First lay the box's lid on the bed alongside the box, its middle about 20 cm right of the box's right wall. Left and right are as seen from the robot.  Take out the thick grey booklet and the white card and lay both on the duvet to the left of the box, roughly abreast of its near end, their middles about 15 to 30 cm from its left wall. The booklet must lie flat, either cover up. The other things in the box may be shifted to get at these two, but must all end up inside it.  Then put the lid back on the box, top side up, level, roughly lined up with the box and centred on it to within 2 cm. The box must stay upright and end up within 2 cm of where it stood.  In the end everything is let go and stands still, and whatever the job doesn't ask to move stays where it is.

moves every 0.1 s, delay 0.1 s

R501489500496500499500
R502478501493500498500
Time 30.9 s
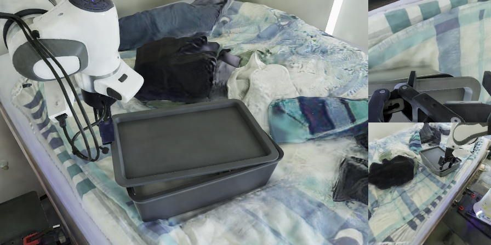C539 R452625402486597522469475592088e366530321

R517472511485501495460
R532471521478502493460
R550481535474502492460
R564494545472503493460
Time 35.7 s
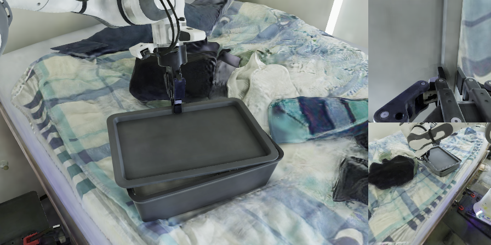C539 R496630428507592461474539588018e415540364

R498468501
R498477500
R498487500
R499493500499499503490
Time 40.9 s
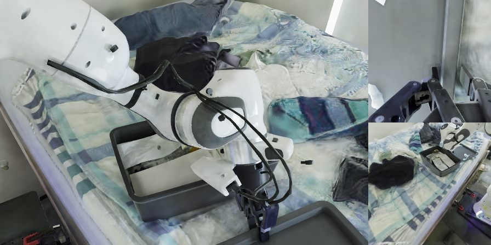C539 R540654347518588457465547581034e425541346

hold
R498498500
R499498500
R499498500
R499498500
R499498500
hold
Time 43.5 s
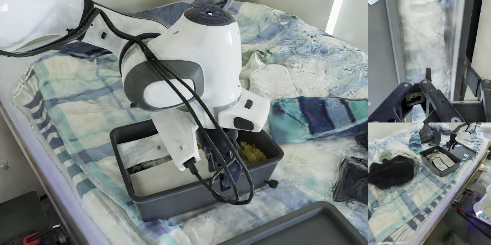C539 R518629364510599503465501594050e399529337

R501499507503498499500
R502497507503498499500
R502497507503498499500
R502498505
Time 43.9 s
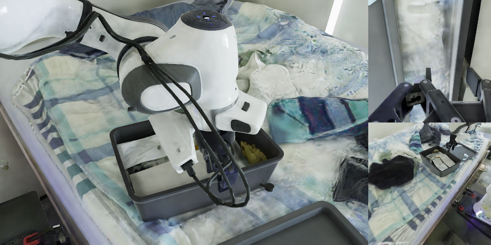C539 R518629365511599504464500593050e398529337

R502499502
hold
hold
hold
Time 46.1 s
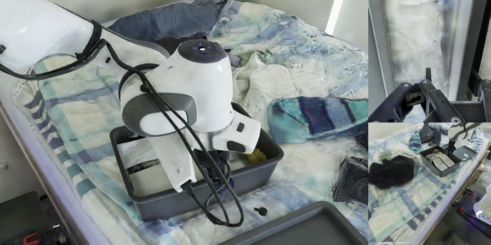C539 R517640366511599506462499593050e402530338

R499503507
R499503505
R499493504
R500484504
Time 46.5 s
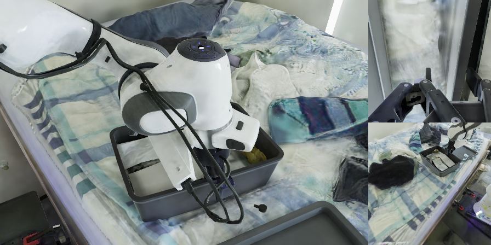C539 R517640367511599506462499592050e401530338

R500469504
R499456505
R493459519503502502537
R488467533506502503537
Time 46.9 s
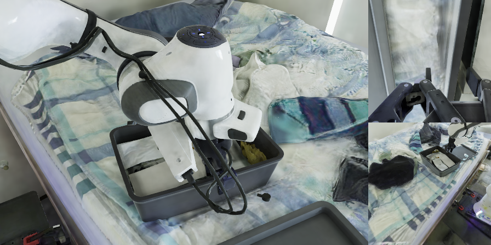C539 R518631368513599507462498592052e399529338

R483484547510502504536
R481497555511502504526
R484511543509502504517
R489522528506502503508
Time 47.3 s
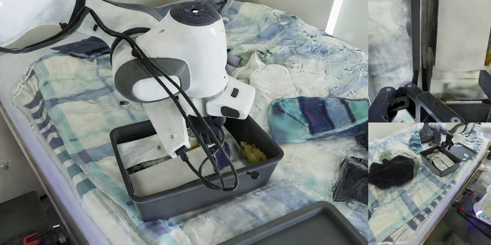C539 R513628384510598519462486591088e396529338

R495520513503502502500
R499516505
R501509503
R502504503
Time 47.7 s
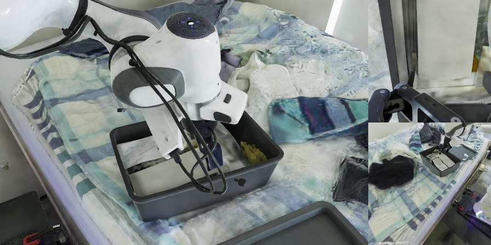C539 R512632385509597520463484592088e397529338

R502502503
R502502503
R502502503
R502502502
R502501501
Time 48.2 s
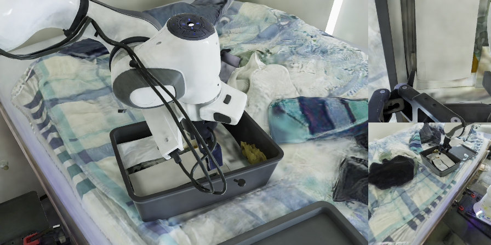C539 R512632386509597520463484592088e397529339

R502500500
R502499500
R502499501
hold
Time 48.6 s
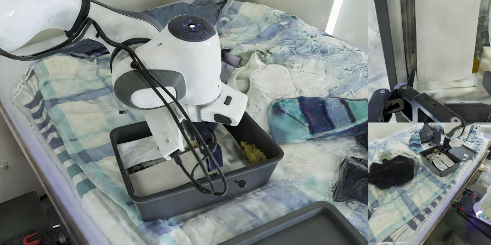C539 R512633386509597521463484592088e398529339

hold
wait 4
R498507499
R497514498499501500500
R498518498
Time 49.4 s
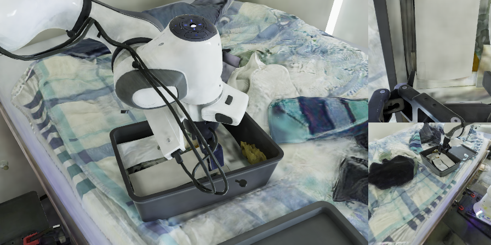C539 R512633386509597520464484592088e399529339

R498520498
R497519498
R497518498
R497512498
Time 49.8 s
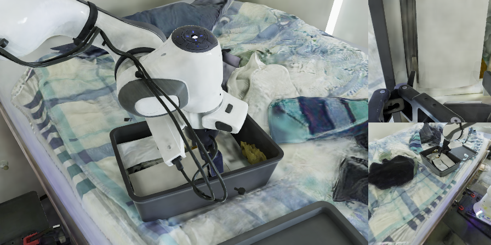C539 R513639386509598520465485592088e401530340

R497508498
R496504500
R495502502
R495503502499499498500
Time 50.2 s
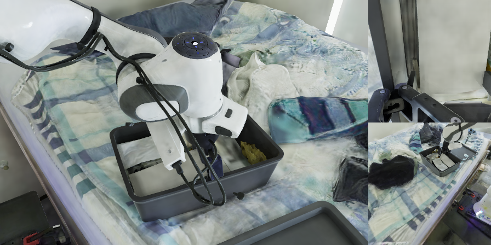C539 R513640386509598519465485592088e402530340

R495504501
R496506500497500497500
R496507498495500497500
R496506497495500497500
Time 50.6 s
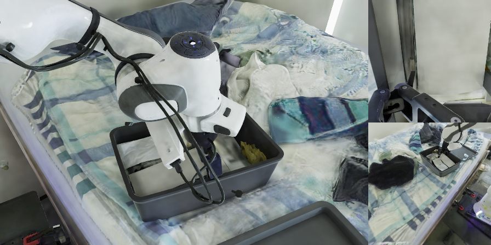C539 R512641387510598519465486592088e402530340

R496505497496499498500
R496503497497499498500
R496503496497499498500
R496503496497499498500
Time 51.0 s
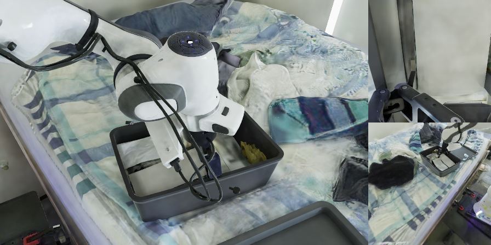C539 R512641387510598517465487593088e402530341

R496503496497499499500
R496503497
R496503497
R496503497
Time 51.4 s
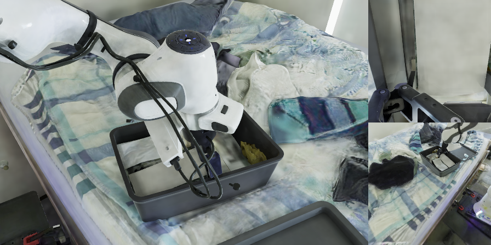C539 R513641387512598515464490593088e401530341

R496503497
R496503497
R496503497
R496503497
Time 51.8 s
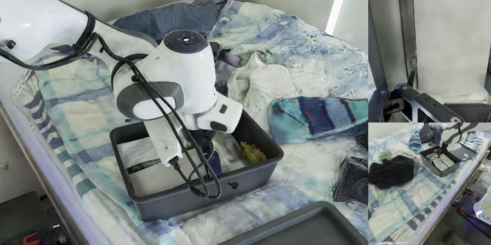C539 R512641387512598515464490593088e401530341

R496503497
R496503497
R497503498
R497503498
R498503498
R498503498
R498503498500500501472
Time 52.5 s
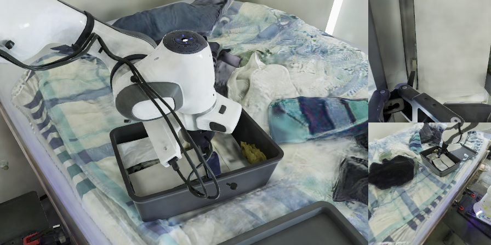C539 R512641387512598515464490593088e401530340

R498503498500500501472
R498504498500500501474
R498504499500500501475
R499504499500500501475
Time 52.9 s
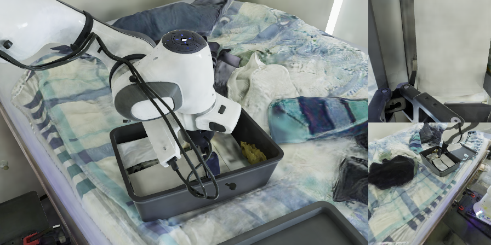C539 R512641387512598515464490593085e400530340

R499504499500500501475
R499504499
R499504499
R499504499
R499504499
R499504499
R499504499
R499504500
R499504500
R499504500
R499504499
R499504499
R499495500
R500486501
R500474502499499503490
R500461504498499505490
R500451505497499508490
R501446506497499510490
R503456506498500507490
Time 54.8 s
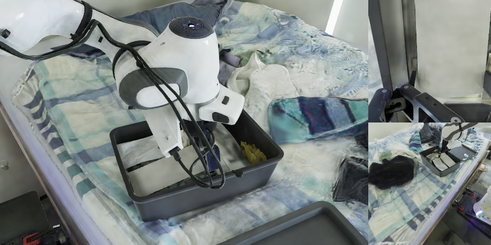C539 R510633387504599511464491593085e400530340

R505468505500500504490
R507479505
R508484505
R508484505
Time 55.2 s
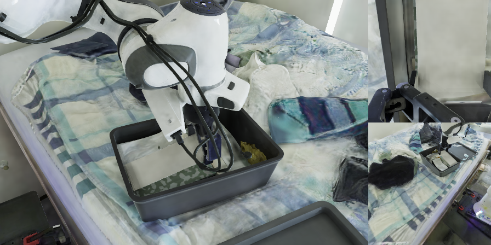C539 R510630387501599510464491593085e400530340

R508484505
R508486505
R507491504
R505496503
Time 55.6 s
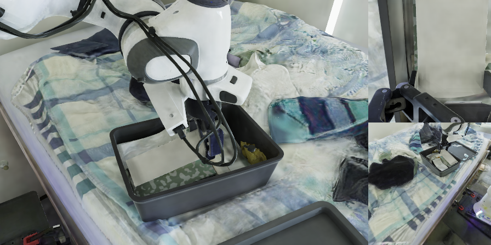C539 R511626387502599511464491593085e400530340

R503500502
R501502501
R501503501
hold
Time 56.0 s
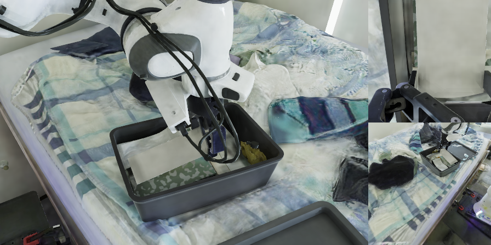C539 R512626388502599511464491593085e401530340

hold
R500499502
R499499502
hold
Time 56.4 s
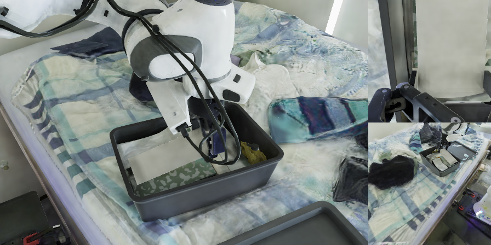C539 R512626388502599511464490593085e401530340

hold
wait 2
R495490505499498503490
R492480509499496506490
R480476525498495508490
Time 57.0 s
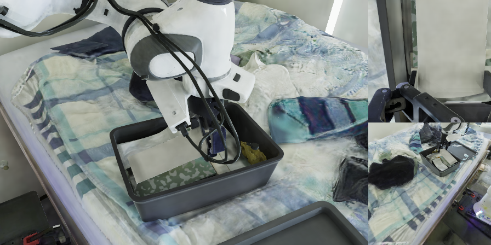C539 R511624389499599511463489592085e401530341

R471477539498495508490
R460488553498495507490
R452497562498497506490
R448502565498498506490
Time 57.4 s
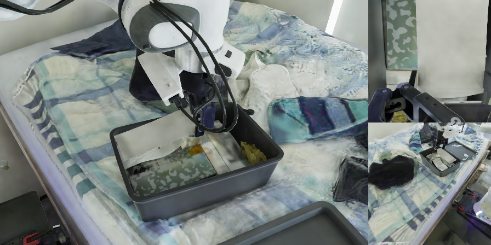C539 R498619406491599510458487590085e400530343

R446504564498499505490
R447504562498499505490
R447505561498499505490
R448506561498500505490
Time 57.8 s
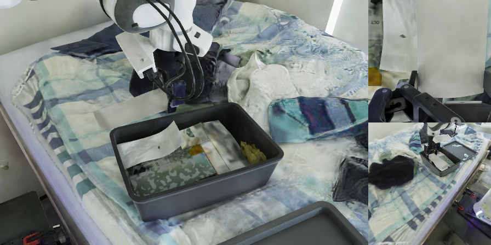C539 R481620426486599509456486589085e398530346

R449506561498500505490
R450507562498500505490
R452508563498499505490
R454513563498499505490
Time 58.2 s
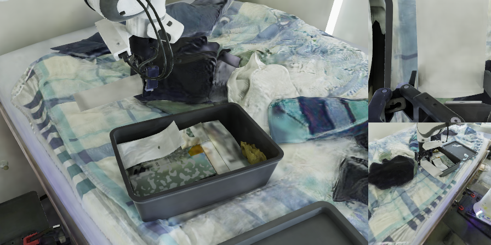C539 R466621443482598508455485588085e399531350

R455517562498500504490
R459526559498500504490
R462533558499501503490
R469542552
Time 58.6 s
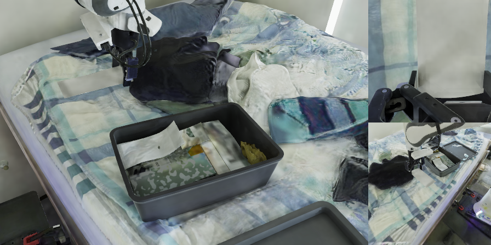C539 R449628463477597506454484587085e403534359

R473549547
R477553542
R480555539
R485551532
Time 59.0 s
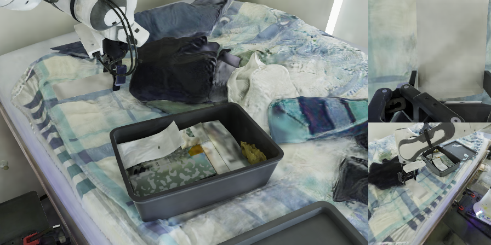C539 R440644475475597507455483588085e407539367

R489546527
R496536518
R502528511
R505517506
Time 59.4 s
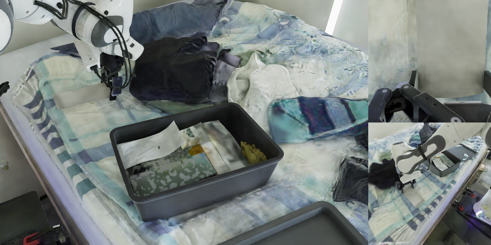C539 R437654480475597506455483588085e410543373

R506508503
R505503502499500497514
R505501502499500497500
R505501501
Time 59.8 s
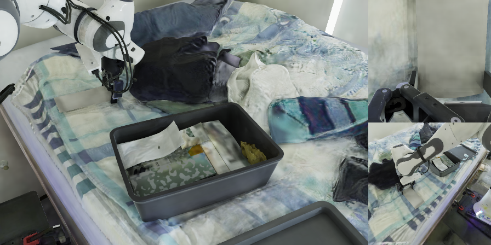C539 R437656481475597506455483588087e411544374

R504502501
R503502501
R501502501
hold
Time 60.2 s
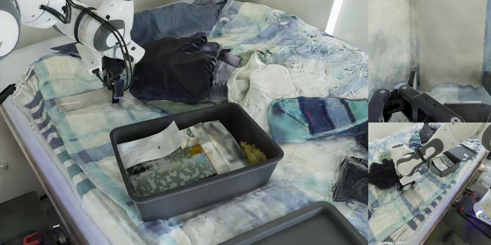C539 R438656481477597505455485588088e411544374

hold
hold
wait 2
R501488499
R501476499
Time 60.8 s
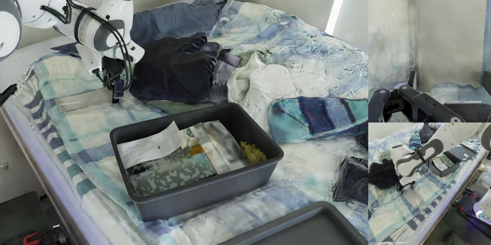C539 R438656481478597505455485588088e411544374

R508457493499508500500
R513440485497515499500
R521425476496522499500
R525417469495527499500
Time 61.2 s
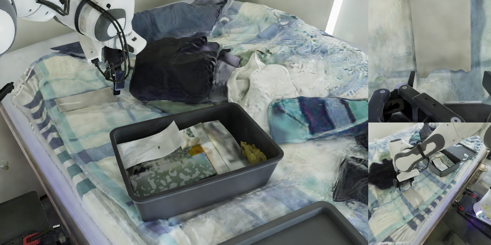C539 R443644481480598508466486593088e409542371

R534423461495532499486
R540433456494536499486
R548455450494539499488
R554472447494540499500
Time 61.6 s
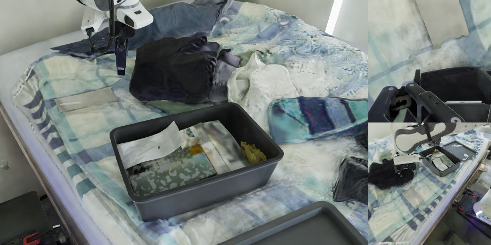C539 R459621470487599510506491599073e406536363

R558488444493540499500
R560498443493540499500
R559502442493540499500
R559502442493540499500
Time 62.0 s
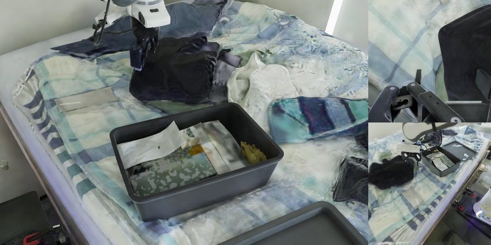C539 R481620454494599508547496588073e407535358

R558502444494540499500
R559502445494540499500
R560503448494540499500
R561504451494539499500
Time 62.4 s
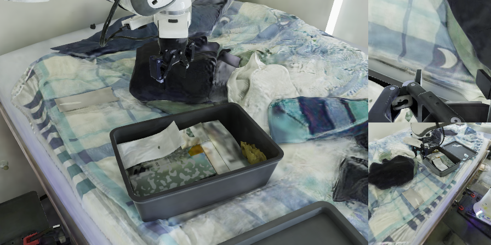C539 R498620439499600504576498565073e410536357

R553515460495531500500
R544524467496522500500
R531531478498512501500
R523532486499506501500
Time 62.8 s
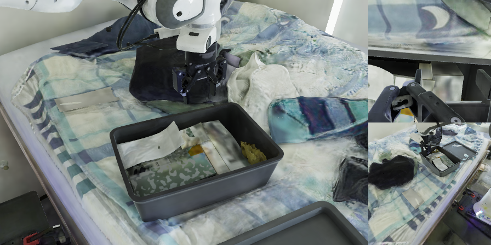C539 R513626427501600500591499542073e416538358

R513522494
R506511498
R502501501
R500497501
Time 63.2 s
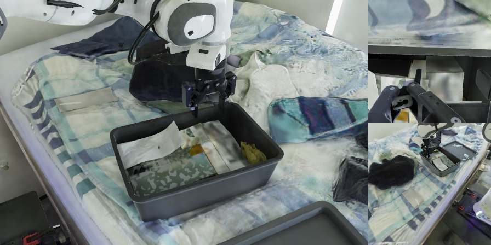C539 R517632425500600499592500540073e419541359

R500496500
R499498500
R498499499
R498499499
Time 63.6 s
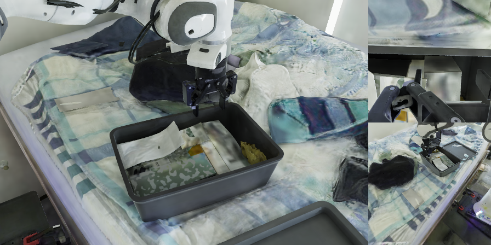C539 R517632425501600500592500540073e419541359

R498499500
R497499500
R497499501
R497499501
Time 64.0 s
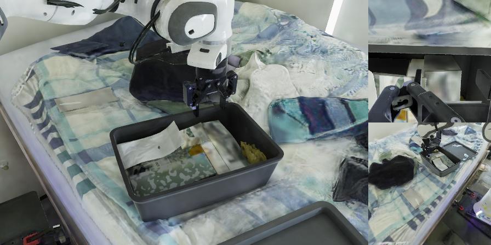C539 R517632425501600499592500540073e419541359

R497499500
R498499500
R498499499
R498499499
